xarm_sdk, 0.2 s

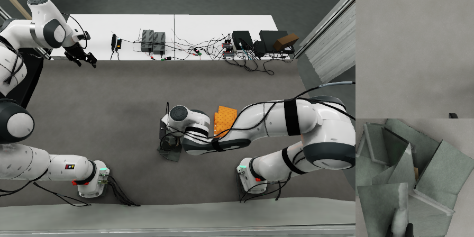R 176 -22 204, 0 0 -100, 100 2 0, 13. L 577 512 377, 3 1 -100, -14 -99 -2, 88. Camera -63 -5 1060, 39 -2 -92, -2 -100 2
right.set_servo_cartesian([176.2, -21.8, 203.6, 180.0, -0.2, 91.0])
right.set_gripper_position(122)
left.set_servo_cartesian([576.7, 512.1, 376.9, -178.9, -1.5, -8.1])
left.set_gripper_position(844)

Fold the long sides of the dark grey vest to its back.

right.set_servo_cartesian([176.2, -21.8, 203.8, 180.1, -0.2, 91.0])
right.set_gripper_position(0)
